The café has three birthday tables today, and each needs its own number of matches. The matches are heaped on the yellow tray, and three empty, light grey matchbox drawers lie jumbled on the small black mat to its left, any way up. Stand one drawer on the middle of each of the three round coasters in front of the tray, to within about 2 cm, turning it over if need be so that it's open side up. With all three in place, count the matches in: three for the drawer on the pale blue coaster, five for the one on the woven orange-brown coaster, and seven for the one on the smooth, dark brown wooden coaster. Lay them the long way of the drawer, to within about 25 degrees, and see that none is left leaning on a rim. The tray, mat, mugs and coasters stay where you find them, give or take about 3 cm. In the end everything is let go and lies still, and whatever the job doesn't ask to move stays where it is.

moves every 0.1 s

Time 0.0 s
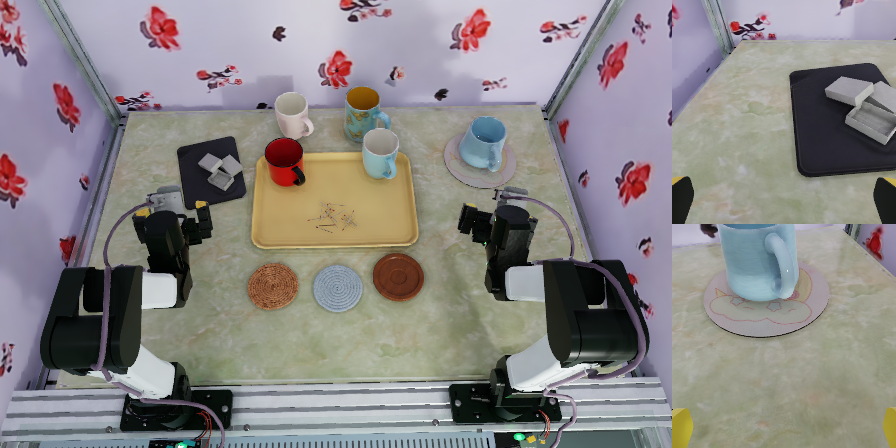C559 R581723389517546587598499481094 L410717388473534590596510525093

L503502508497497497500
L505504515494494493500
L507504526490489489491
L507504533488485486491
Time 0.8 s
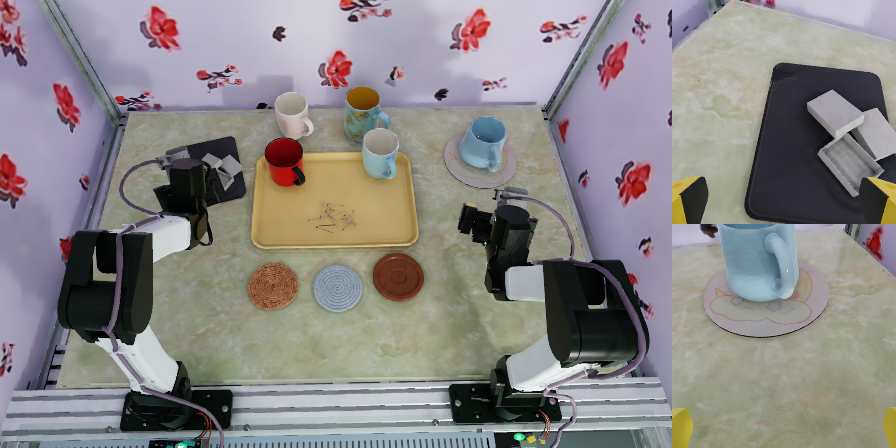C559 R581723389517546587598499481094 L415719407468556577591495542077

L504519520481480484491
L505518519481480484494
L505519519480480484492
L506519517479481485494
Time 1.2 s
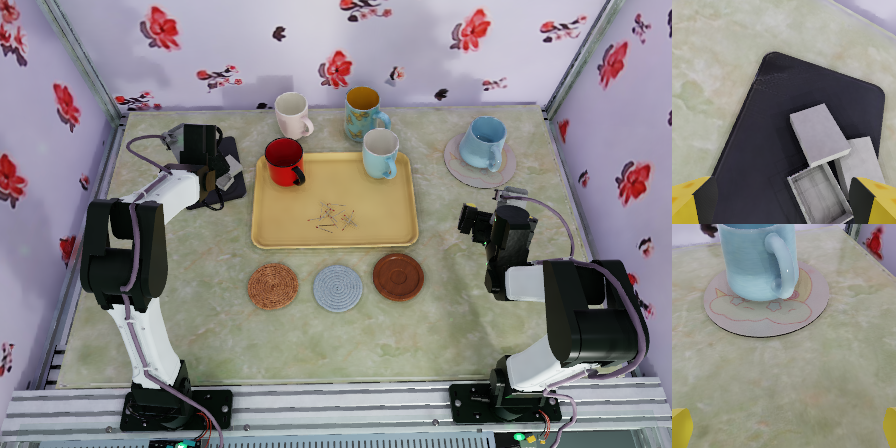C559 R581723389517546587598499481094 L417721419467571563581487557067

L504518505483486489500
L505518501483487490494
L505518499484488490494
L505515508486488490500
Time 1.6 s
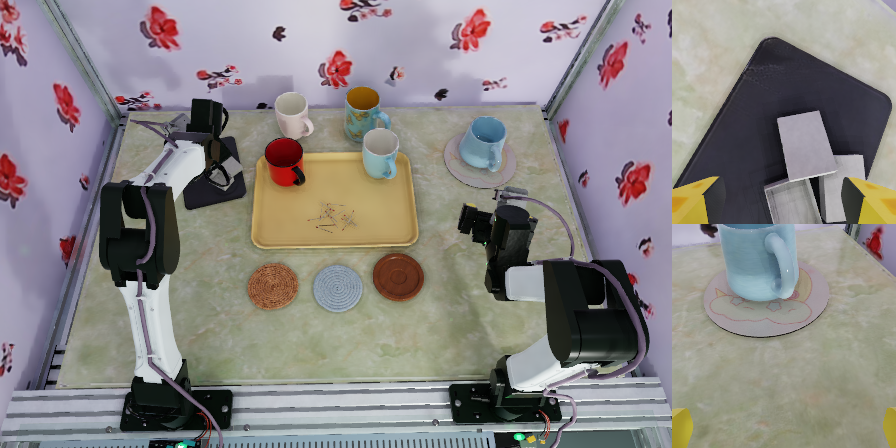C559 R581723389517546587598499481094 L418723425469581550572486568060

L503513500488491492500
L502513497489492493494
L502512496489493494494
L503510501490493495500
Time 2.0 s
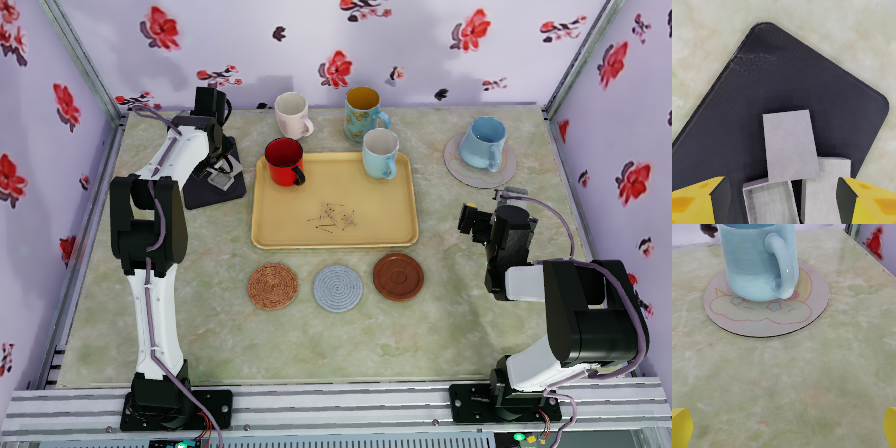C559 R581723389517546587598499481094 L420725428472586543567485573055

L503510500491494495500
L502511498491494496500
L502511498490494496500
L501510499491494496500
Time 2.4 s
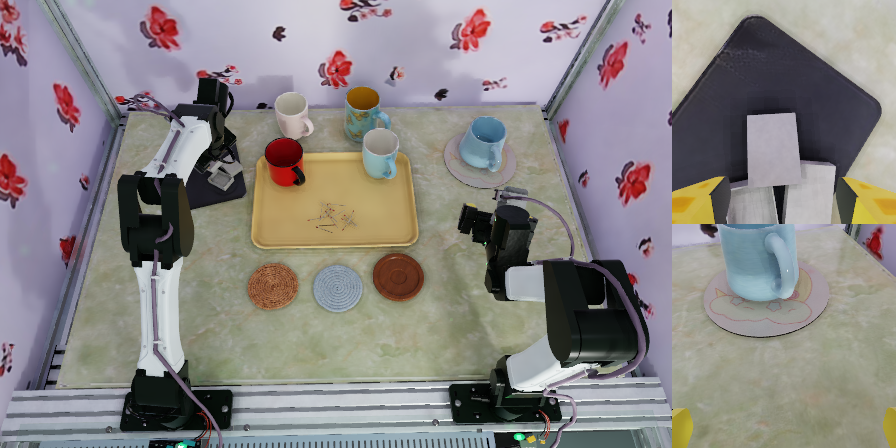C559 R581723389517546587598499481094 L421725431474588539563485576055

L500511496492496497500
L499511490492497498500
L498509490493497499500
L497508493495497500500
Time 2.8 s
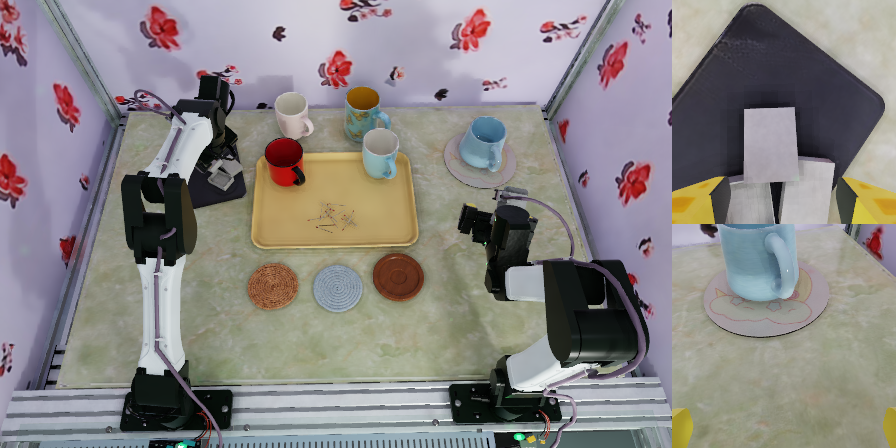C559 R581723389517546587598499481094 L422726430475590535562486578055

L497507495496498500500
L497508495496498500500
L497507496497498500500
L497504497
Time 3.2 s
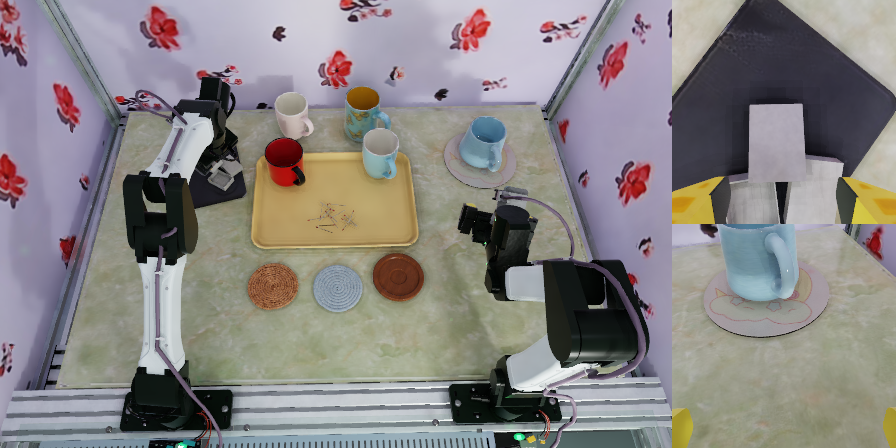C559 R581723389517546587598499481094 L422728429475591532561488579055

L497501498
L498499500
L498499501
L499499501
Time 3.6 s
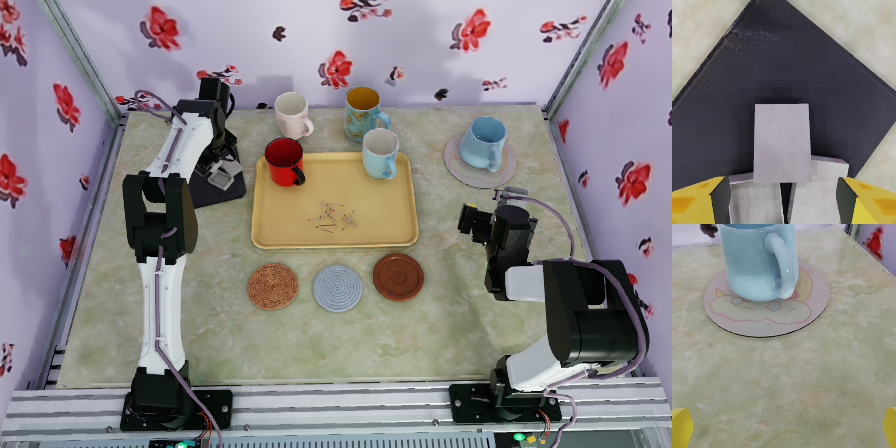C559 R581723389517546587598499481094 L421728429475591532560489579055

hold
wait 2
L498503502499501501500
L497507503
L496512504
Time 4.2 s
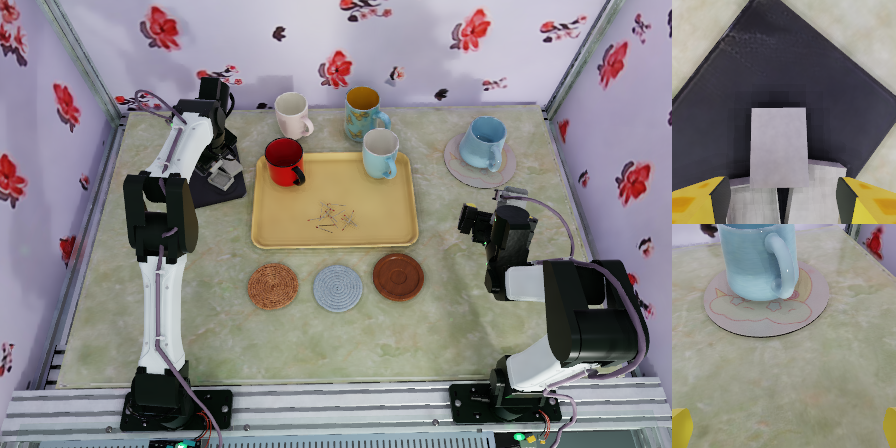C559 R581723389517546587598499481094 L421729430475592532560489580055

L495515504498501501500
L495515506
L495514507499501501500
L496513507
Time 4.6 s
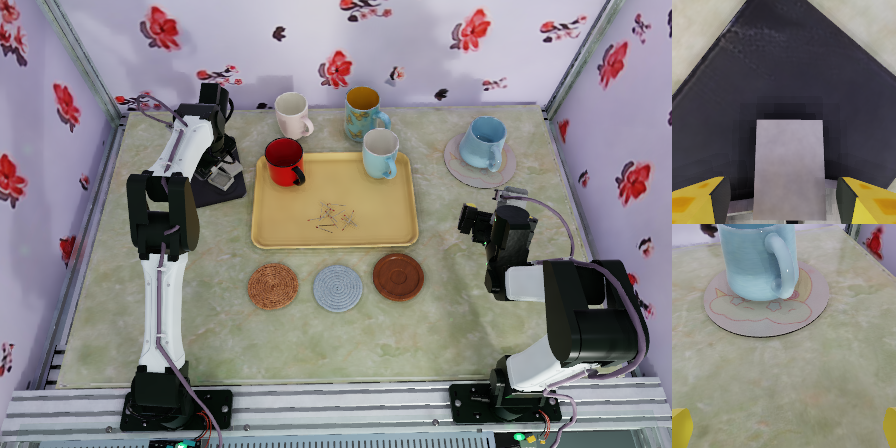C559 R581723389517546587598499481094 L419734430474592529559491581055

L496512508499501501500
L498507506
L499504504
hold
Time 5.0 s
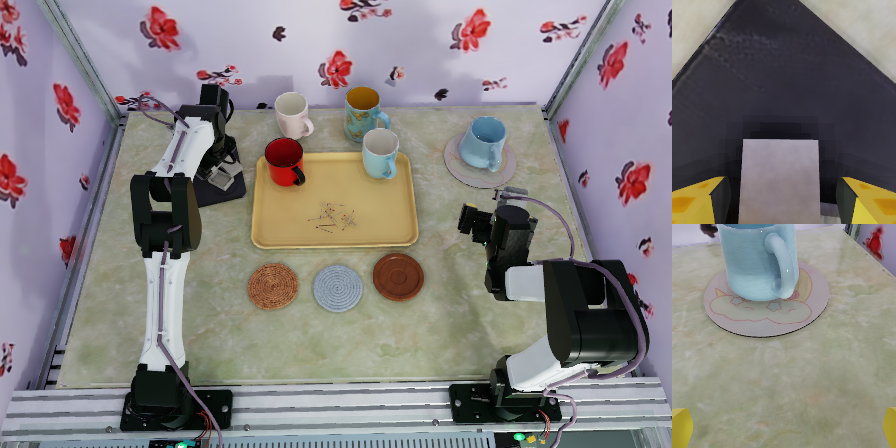C559 R581723389517546587598499481094 L419737432474592529558491581055

hold
L499499500500502501495
L499500500500502501495
L499500499499502501494
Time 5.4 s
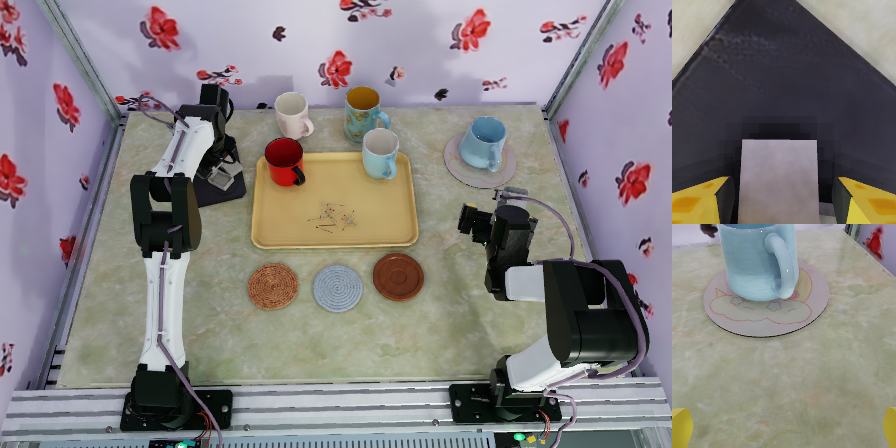C559 R581723389517546587598499481094 L419737433474592529559491580050

L499500498499502501494
L499500498499501501494
L499500499500501501494
L499500498500500500494
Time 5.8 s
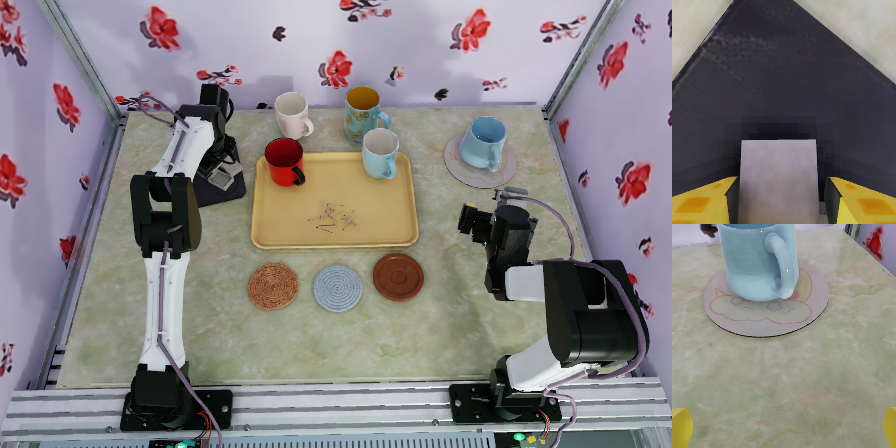C559 R581723389517546587598499481094 L419737432474592529560492580041

L499500498500500500494
L499498500500500500494
L500496501501500500494
L501496501501500500494
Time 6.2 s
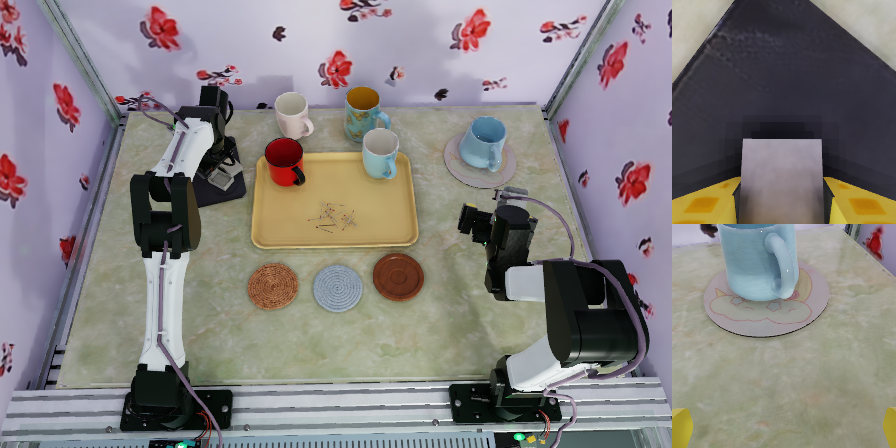C559 R581723389517546587598499481094 L418738432474592528560493580036

L501496501501500500495
L501496501501500500495
L503484500501500500507
L505472499
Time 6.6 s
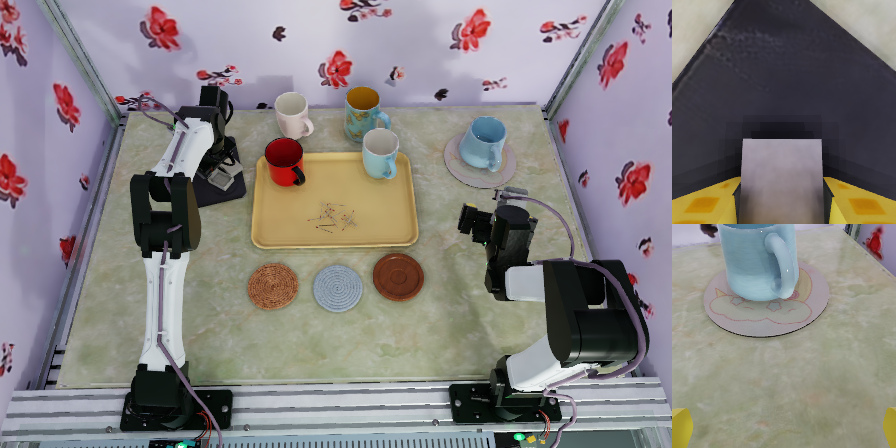C559 R581723389517546587598499481094 L418738432474592528560493580036

L508450490507500500500
L510432481514500500500
L507440483513500500500
L507450502515500500500
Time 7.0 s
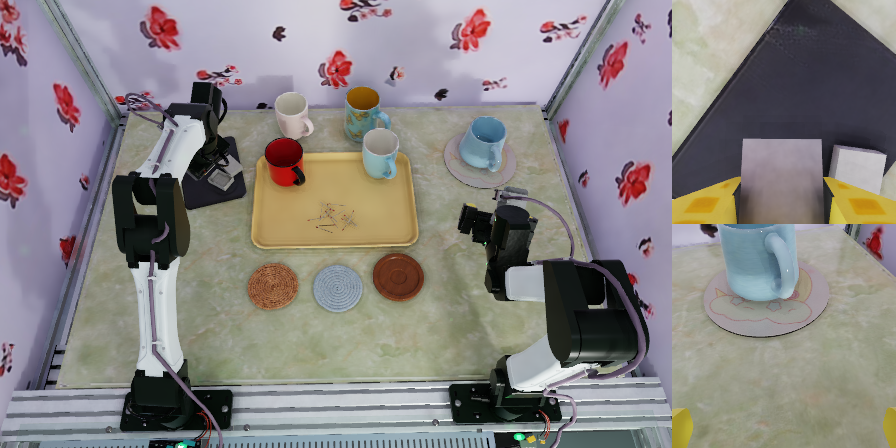C559 R581723389517546587598499481094 L418727423474593528560493580036

L507471516513499500500
L506495510505499500500
L506499506
L506499506
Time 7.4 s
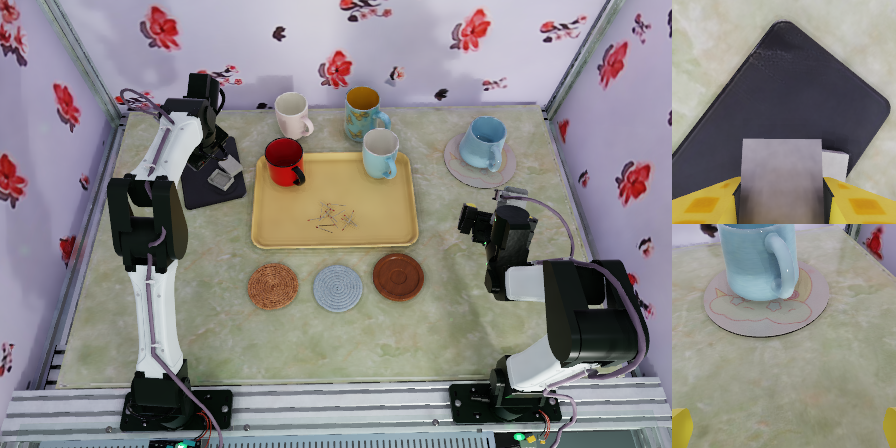C559 R581723389517546587598499481094 L418720425474590536560486579036

L506499506
L504500505
L501500505
L499500504
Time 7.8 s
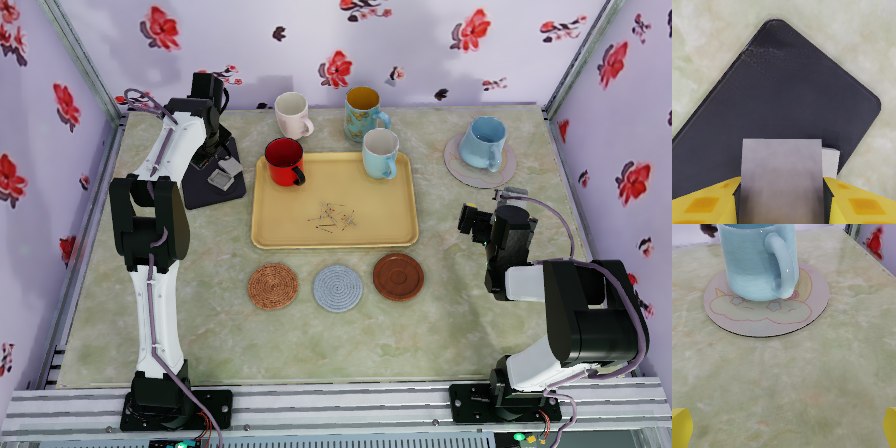C559 R581723389517546587598499481094 L420719426474589537560485579036

L499501503
L499503501
L499505499
L499504499
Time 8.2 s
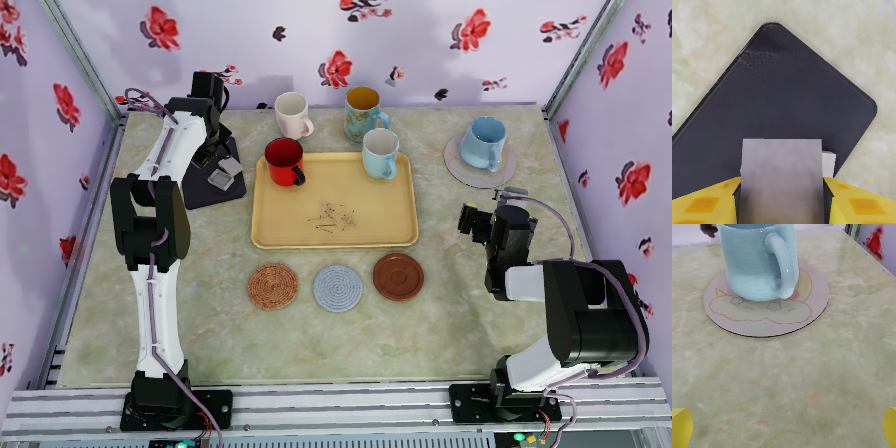C559 R581723389517546587598499481094 L420719427474589538560484579036

L499502499
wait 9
R490497498501495502500 L509499493501502496500
R479494497501491504500 L517497487501505491500
R466490494502485506500 L528490478502507485500
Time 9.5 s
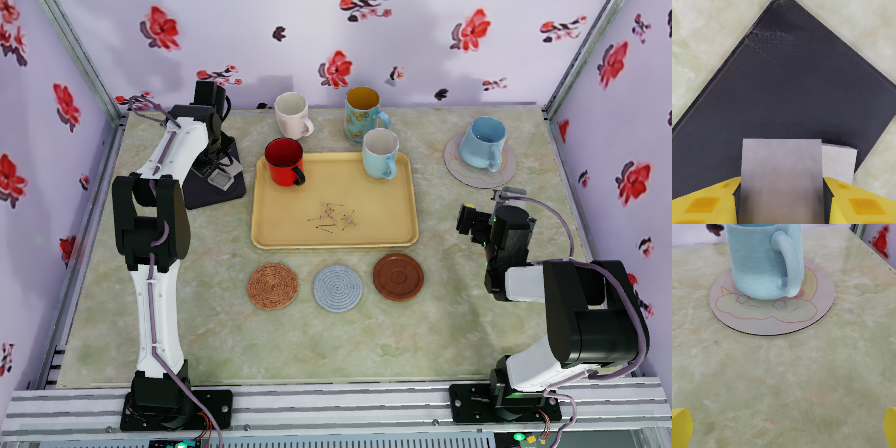C559 R578722388514546588599501484094 L421726423476591533560487579036

R456485491504480508500 L538470477507509479500
R463487492503483508500 L536456487512508481500
R461489491503482509495 L540452489513508479500
R457490491502481509495 L543459487512509477500
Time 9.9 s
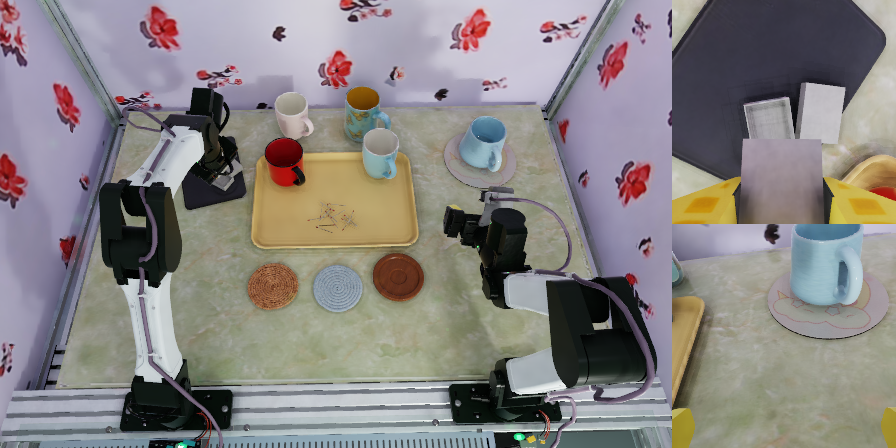C559 R569719387498543590600506499092 L428722418490592537562476575036

R462491491502483508500 L537470485508508480500
R460488491502482510500 L540471482508509478500
R459487489502481511500 L543467482509509476500
R464489490502484509500 L538467484508508479500
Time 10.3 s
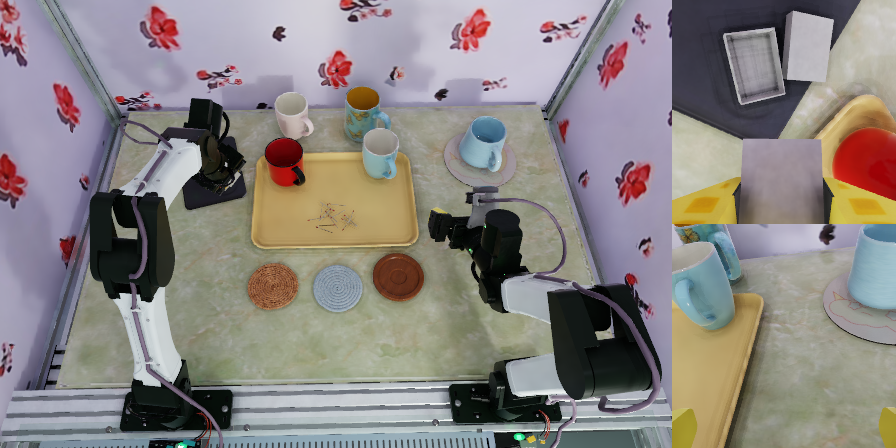C559 R557716384477540589597514519089 L437721410511592539561463570036

R460487489502482510500 L542463484509509478500
R457486488503481511500 L544462482510510476500
R463486490503483510500 L538467481508509479500
R461483490504482510494 L541465481509510477500
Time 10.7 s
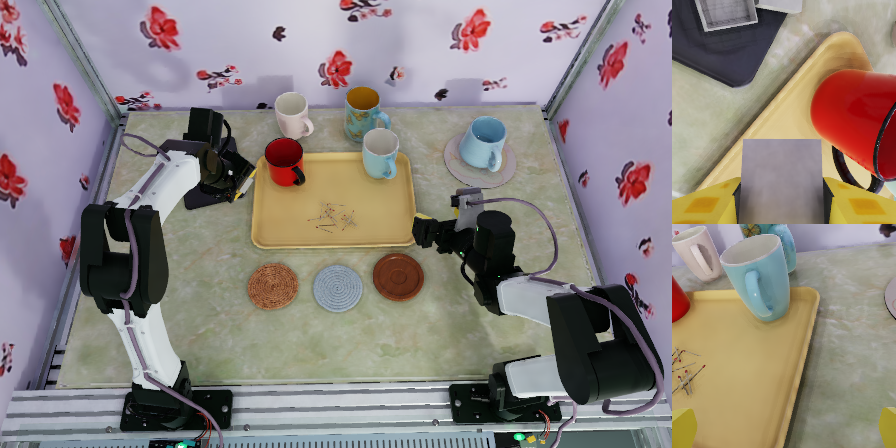C559 R547715381461539583592520534088 L446718404528587540558451565036

R458478490505481511494 L544463480510510475500
R463478492506483510500 L539466481508509478500
R460476493507482511500 L541463480509510477500
R458474495507481512500 L543461480510511475500
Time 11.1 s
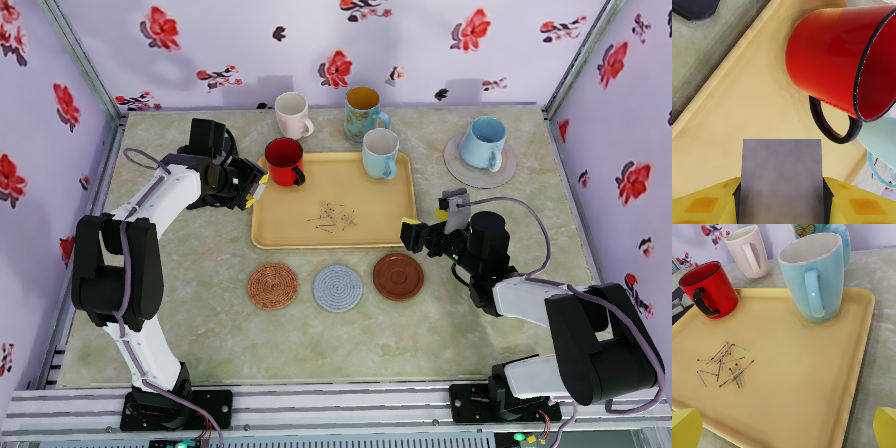C559 R537712378445534576584526548084 L455715398545580541552440561036

R462476496506483511500 L537464481509510478500
R460474496506482512500 L540462479509510477500
R457469497508480513500 L543460478510511475500
R462471498508483511500 L537462479509510478500
